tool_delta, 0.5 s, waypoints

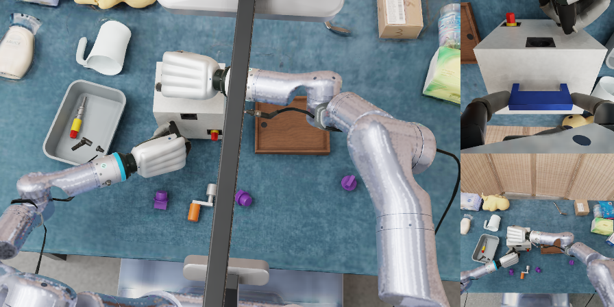R -79 1029 468, 1 95 31, -100 0 2, 69, tips 1 90 126, -10 149 141, -17 88 82, -34 80 76, -54 84 76. L -131 1168 413, 2 70 71, 100 0 -3, 14, tips -10 102 116, 7 116 144, 12 80 78, 30 77 73, 48 81 67. Camera 1221, 0 95 30, 100 0 0

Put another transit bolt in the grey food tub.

R501501499500500500454i500500500 L474500473500500500486
